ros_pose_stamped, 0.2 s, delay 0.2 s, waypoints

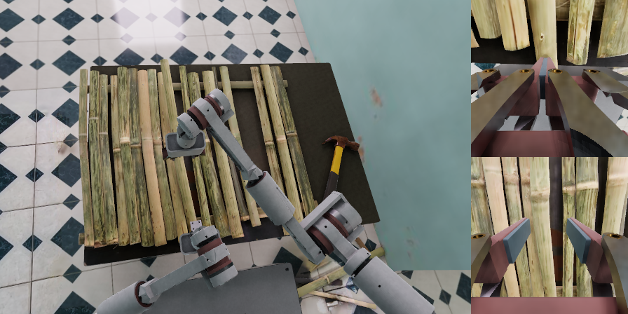R 559 57 92, 20 0 -98, 3 -100 0, 47. L 311 41 34, 1 -1 -100, 4 -100 1, 0. Camera 256 90 873, 34 -21 -92, -15 -97 17
right_pose: {position: {x: 0.5587, y: 0.0568, z: 0.0919}, orientation: {x: 0.995, y: 0.015, z: 0.100, w: 0.000}}
right_gripper: {position: 0.0473}
left_pose: {position: {x: 0.3113, y: 0.0410, z: 0.0337}, orientation: {x: 1.000, y: 0.018, z: 0.006, w: 0.006}}
left_gripper: {position: 0.0000}

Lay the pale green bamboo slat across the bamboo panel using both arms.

right_pose: {position: {x: 0.5508, y: 0.0630, z: 0.0771}, orientation: {x: 0.995, y: 0.015, z: 0.098, w: -0.001}}
right_gripper: {position: 0.0469}
left_pose: {position: {x: 0.3107, y: 0.0409, z: 0.0336}, orientation: {x: 1.000, y: 0.019, z: 0.005, w: 0.007}}
